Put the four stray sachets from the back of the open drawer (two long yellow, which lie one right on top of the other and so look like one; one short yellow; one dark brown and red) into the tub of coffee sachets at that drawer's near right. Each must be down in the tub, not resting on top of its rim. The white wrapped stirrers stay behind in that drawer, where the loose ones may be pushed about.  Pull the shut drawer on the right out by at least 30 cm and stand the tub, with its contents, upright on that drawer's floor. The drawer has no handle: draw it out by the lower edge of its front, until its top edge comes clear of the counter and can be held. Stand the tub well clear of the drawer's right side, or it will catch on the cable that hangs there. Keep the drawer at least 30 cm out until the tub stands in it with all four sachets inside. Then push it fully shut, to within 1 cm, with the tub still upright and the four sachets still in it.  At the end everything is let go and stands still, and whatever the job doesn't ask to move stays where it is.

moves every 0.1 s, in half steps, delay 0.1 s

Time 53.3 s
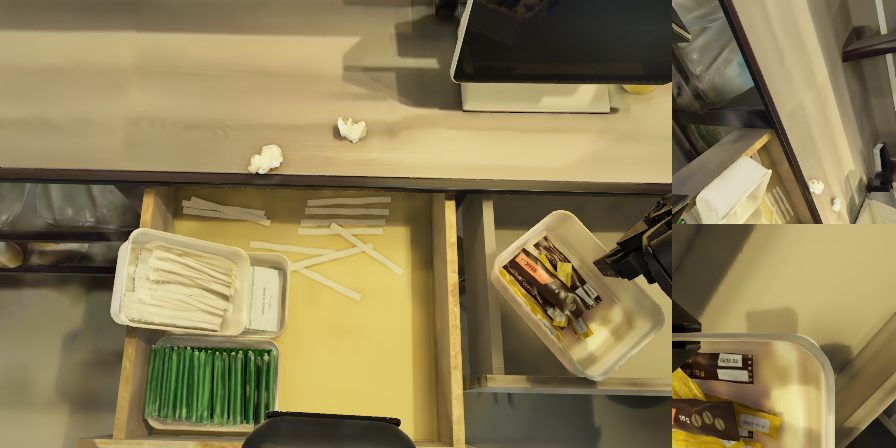C571 R605714305480598504420486441005e624645234 L367678287541559569585502448105e373688191

R599566519500530500496e501512508
R562602508498520500496e500518516
R536618499496512499496
R513628494496506501496
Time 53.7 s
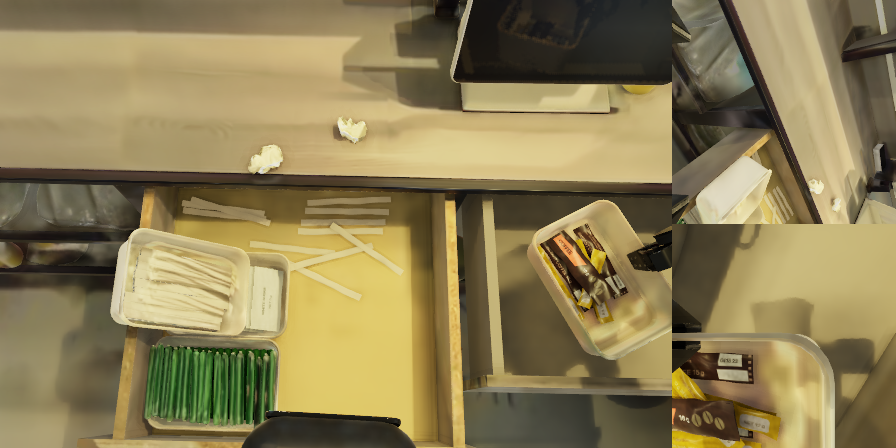C571 R621728310481598509411487456005e625648235 L367678287541559569585502448105e373688191

R511630494496506499496
R509618493496506499496
R509610493
R507586493
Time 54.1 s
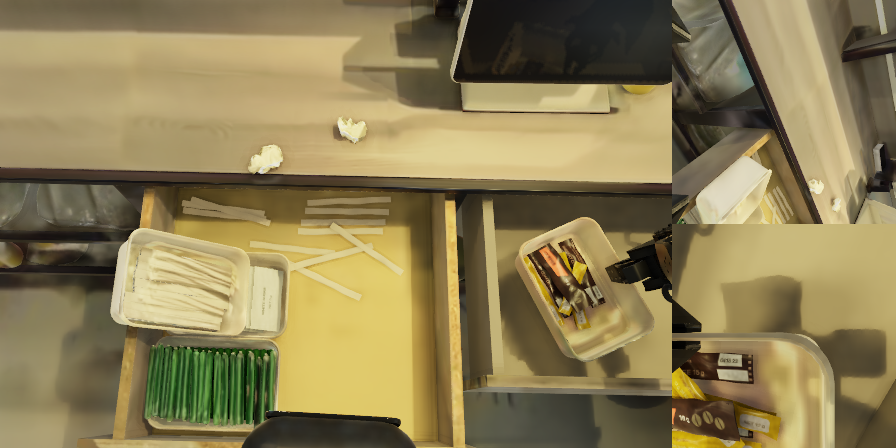C571 R623752310481598509410486460005e624654240 L367678287541559569585502448105e373688191

R505566493
R501542496
R500528498
R500514500
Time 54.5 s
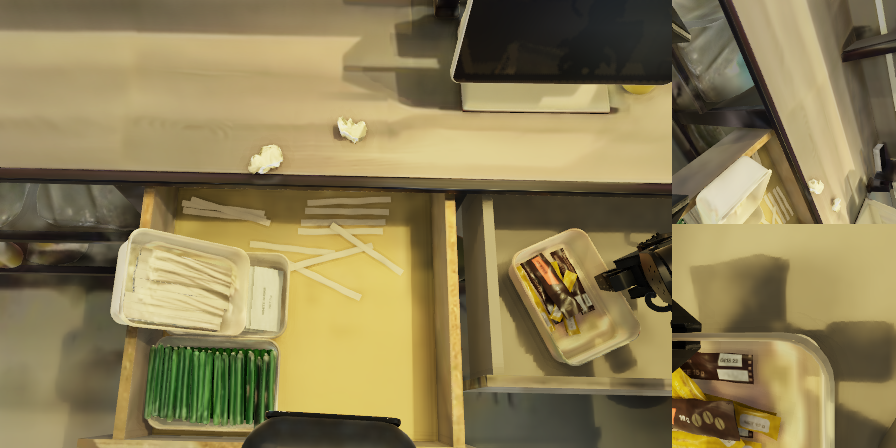C571 R624764309481598508409486460005e623657244 L367678287541559569585502448105e373688191

R500504502
hold
hold
R500498502500500500530
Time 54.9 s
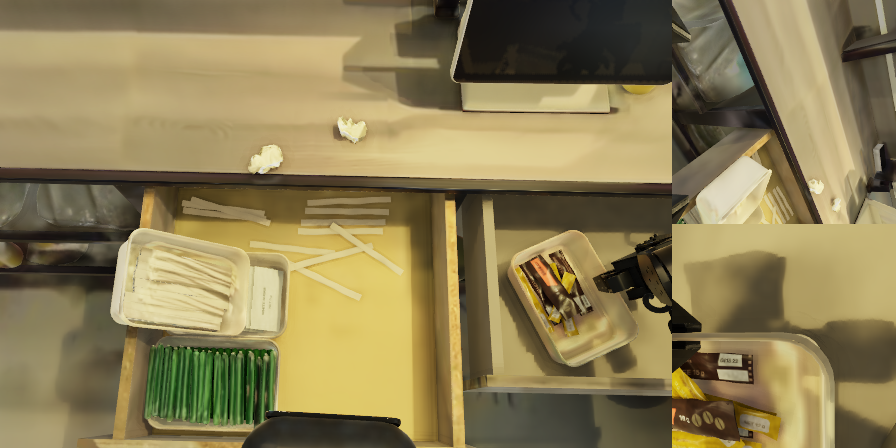C571 R624765309481598508409486460005e623658245 L367678287541559569585502448105e373688191

R500500502500502500530
R500500500500500500523
R500500500500500500507
R500500498
